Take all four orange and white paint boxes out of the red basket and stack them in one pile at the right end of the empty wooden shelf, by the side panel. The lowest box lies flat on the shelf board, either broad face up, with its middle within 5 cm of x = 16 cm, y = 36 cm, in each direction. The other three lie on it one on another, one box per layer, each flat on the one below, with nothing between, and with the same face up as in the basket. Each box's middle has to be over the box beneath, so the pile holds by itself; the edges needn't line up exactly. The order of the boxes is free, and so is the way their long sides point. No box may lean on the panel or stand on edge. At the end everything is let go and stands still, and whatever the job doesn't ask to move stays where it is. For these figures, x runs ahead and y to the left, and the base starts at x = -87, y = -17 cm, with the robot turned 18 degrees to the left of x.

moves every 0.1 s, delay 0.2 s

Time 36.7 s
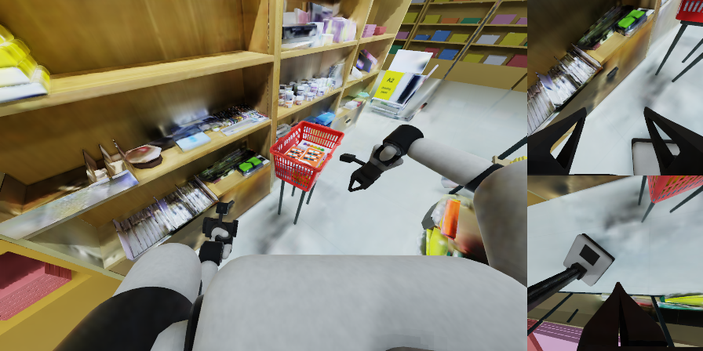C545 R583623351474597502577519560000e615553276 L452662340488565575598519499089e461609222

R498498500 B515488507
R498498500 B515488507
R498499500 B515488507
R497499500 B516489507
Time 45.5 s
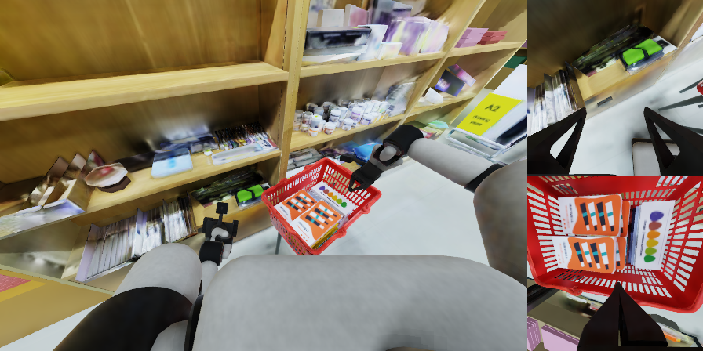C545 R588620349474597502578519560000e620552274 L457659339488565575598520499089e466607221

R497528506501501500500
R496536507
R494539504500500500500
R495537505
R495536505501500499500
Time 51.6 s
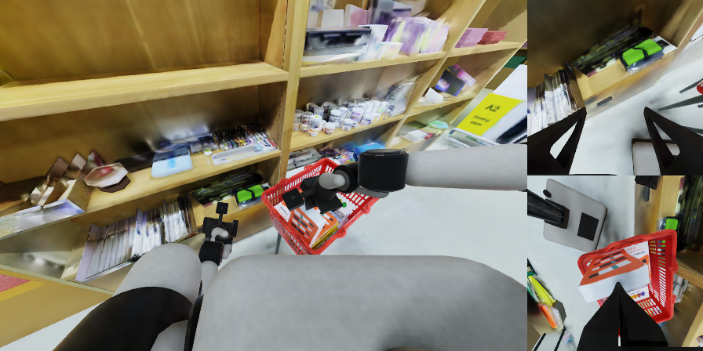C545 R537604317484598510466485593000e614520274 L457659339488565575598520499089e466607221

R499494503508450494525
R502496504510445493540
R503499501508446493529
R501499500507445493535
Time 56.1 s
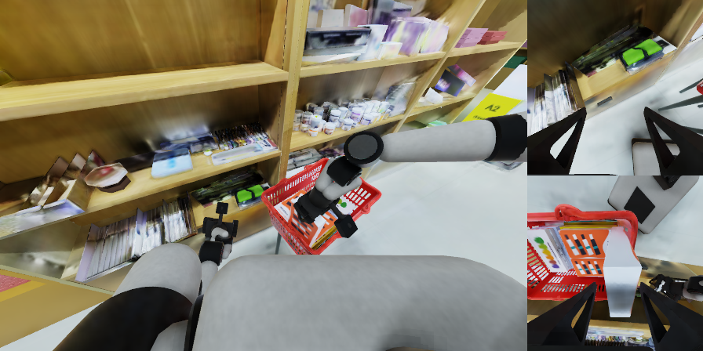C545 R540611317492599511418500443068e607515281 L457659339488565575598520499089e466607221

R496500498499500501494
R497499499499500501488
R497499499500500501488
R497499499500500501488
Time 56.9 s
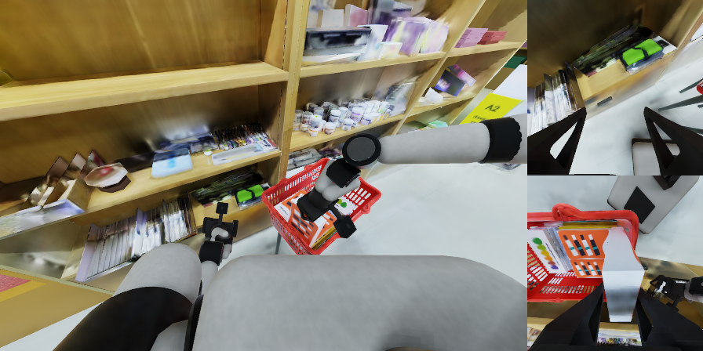C545 R539612317492599511418499443039e607516282 L457659339488565575598520499089e466607221

R497499498500500501488
R497499499500500501488
R497499499500500501488
R497499499500500501494
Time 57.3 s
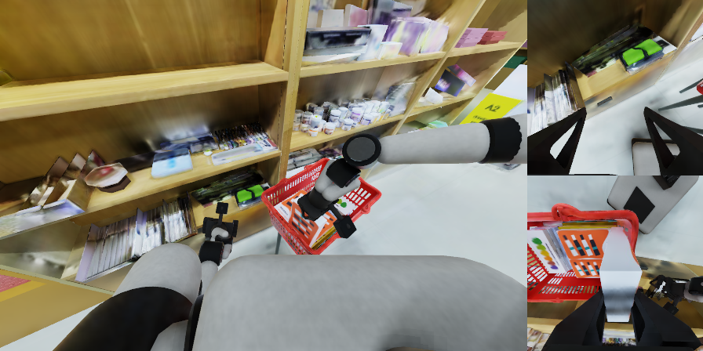C545 R539612317492599511417499444030e607516282 L457659339488565575598520499089e466607221

R497499499500500501494
R497499499500500501494
R497499499500500501504
R498499499
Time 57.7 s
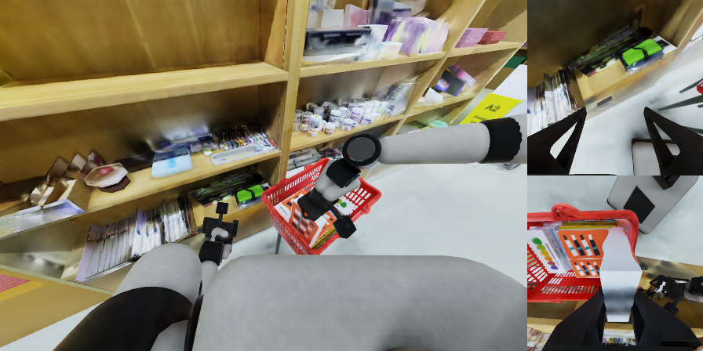C545 R539612317492599511417499444030e607516282 L457659339488565575598520499089e466607221

R498499499
R498499499
R498499499
R498499498
R498499498
R499499499
R499499498
R499499499
R499499499
R499499499
R499499498
R499499498
R499499498
R499499498
R499499498
R499499499
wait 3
R500488499
R501476500
R505457503
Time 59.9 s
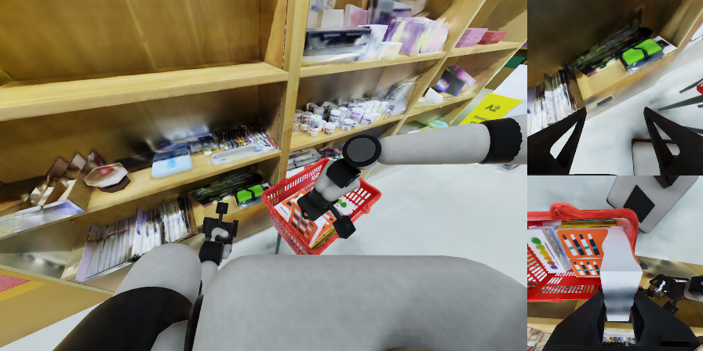C545 R539612317491599511417499444030e607515281 L457659339488565575598520499089e466607221

R506442508
R513438515502501502500
R520442518503503503500
R522444518502506505500
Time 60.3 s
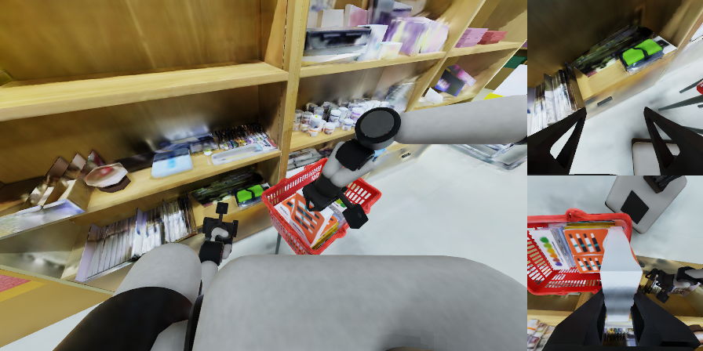C545 R541596317489599509417496444030e607508275 L457659339488565575598520499089e466607221

R522444521502508507500
R514448520503510512500
R510455517503512514500
R507464513502513515500
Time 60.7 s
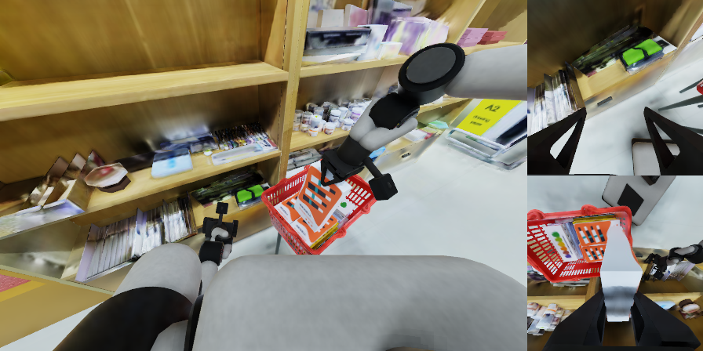C545 R547576323480597511415488449030e609501265 L457659339488565575598520499089e466607221

R505467515503513516500
R502470515503513516500
R502473514502513516500
R501475514502513516500
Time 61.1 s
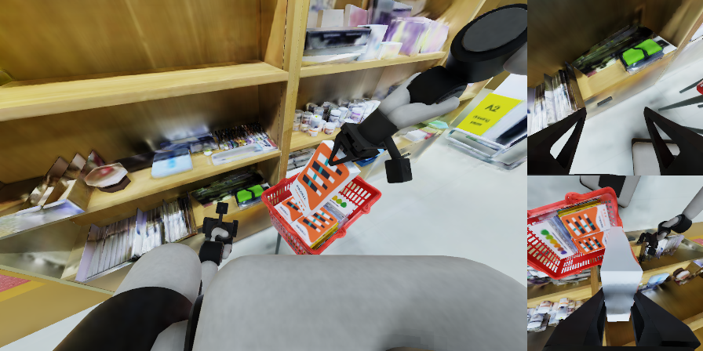C545 R548564327462591517412470463030e612499256 L457659339488565575598520499089e466607221

R501475513502513516500
R500475512502513516500
R499476510502513516500
R498476510502512516500
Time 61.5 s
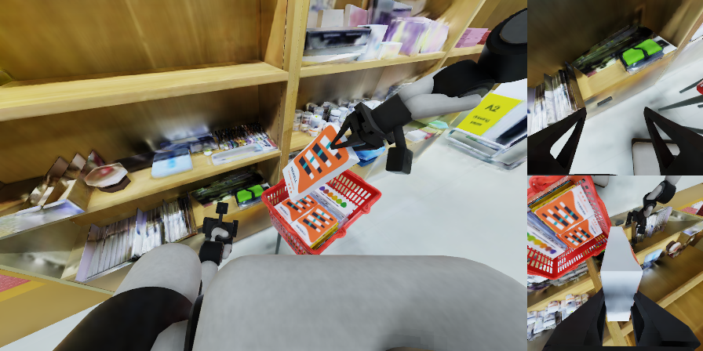C545 R548557330448582525415454475030e613499251 L457659339488565575598520499089e466607221

R496475508502512517500
R496473509503512517500
R496472509502512516500
R494469511502512516500
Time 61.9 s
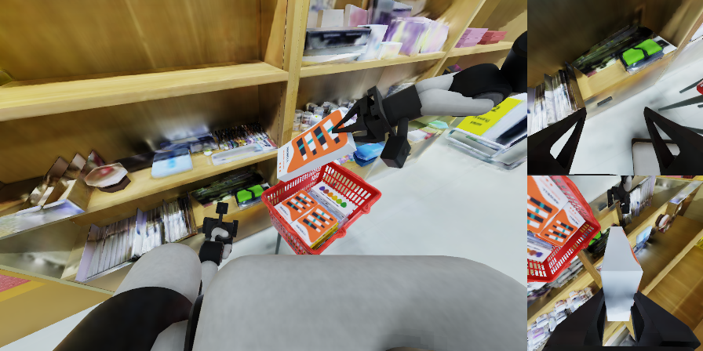C545 R547549335435566538426433490030e614500244 L457659339488565575598520499089e466607221

R493467511503511516500
R491466511503511517500
R490466513503512517500
R488465514503511516500
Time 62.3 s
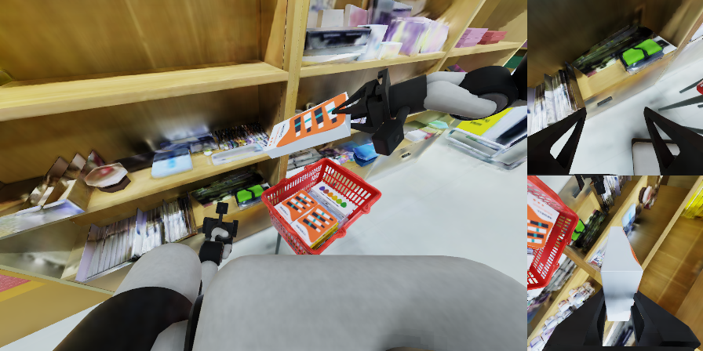C545 R544541338430553548440420499030e614500240 L457659339488565575598520499089e466607221

R487464514503511516500
R485463515503511516500
R482463514503510516500
R480463513503510516500
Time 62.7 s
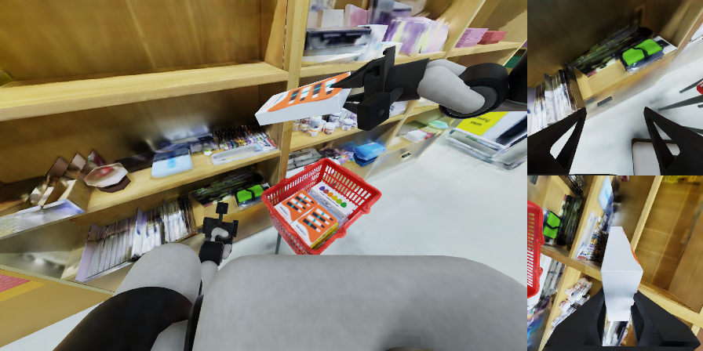C545 R540529345430533564463408507030e614500240 L457659339488565575598520499089e466607221

R479461514504511516500
R481465511504508513500
R483470508504506510500
R490480504503503506500
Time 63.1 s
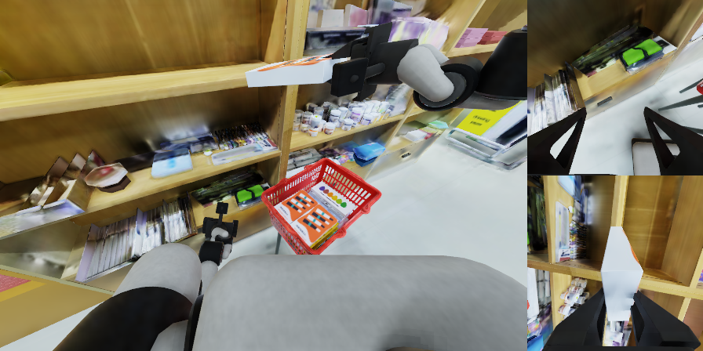C545 R534518351436517575485402510030e613499244 L457659339488565575598520499089e466607221

R495486500503500502500
R498489499
R499489499
R499489499
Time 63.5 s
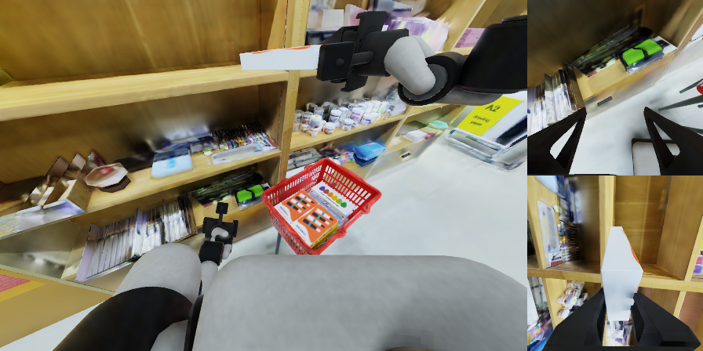C545 R531514353439512578492401509030e613498248 L457659339488565575598520499089e466607221

R499489499
R499489499
R499489499
R499491499
R500494500
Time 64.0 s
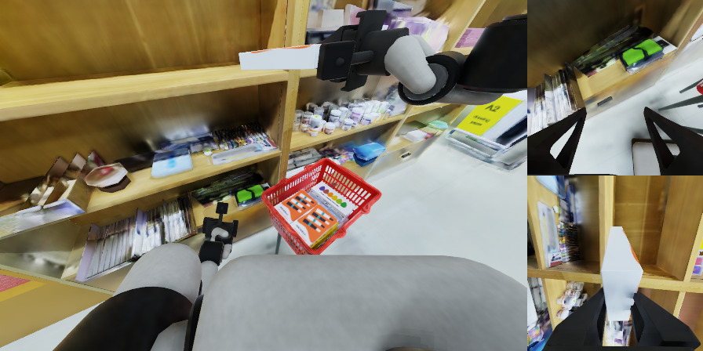C545 R530513353438511578492401508030e613498248 L457659339488565575598520499089e466607221

R500496500
R500496500
R500496500
R500496500
R500496500
R500496500
R500496500
R500496500
R501497500
hold
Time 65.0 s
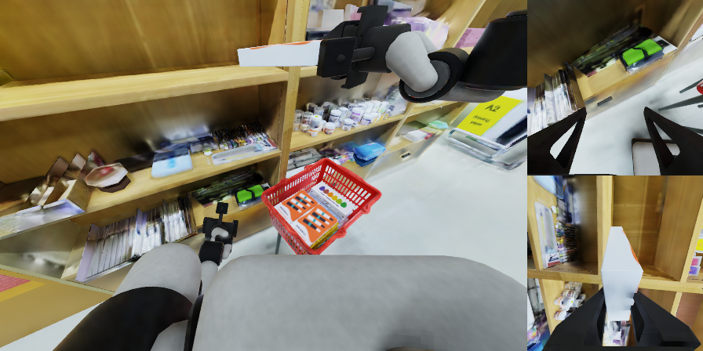C545 R530512353438510578492401507030e613498248 L457659339488565575598520499089e466607221

hold
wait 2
R494499513500503500500
R488500525501505501500
R482502532501506501500
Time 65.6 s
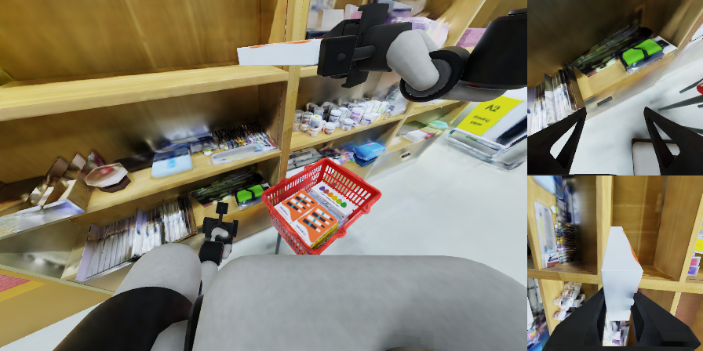C545 R530512353438510578492401507030e612498249 L457659339488565575598520499089e466607221

R480506532500505501500
R480505532500505502500
R487502519500503501500
R487504519500503501500
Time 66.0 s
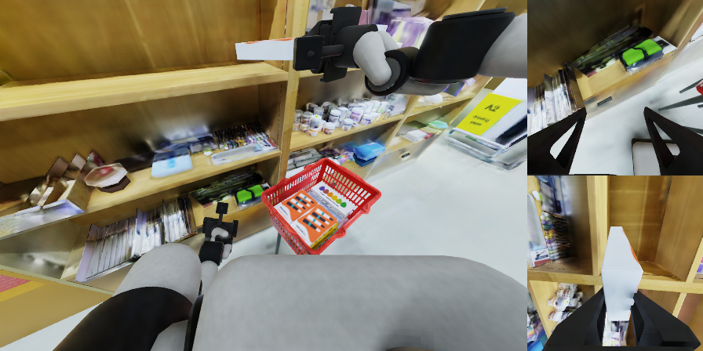C545 R524512366445507583494400505030e609499263 L457659339488565575598520499089e466607221

R485504527500505501500
R482504535500507501500
R479506532500506501500
R478505531501505500500e481519539
